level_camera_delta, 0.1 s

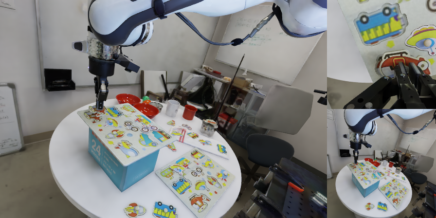R -160 270 495, 2 100 -2, 46 -3 -89, 11. Camera 485, 10 42 90, 97 -24 0

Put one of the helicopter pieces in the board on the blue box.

R488511502502492502489
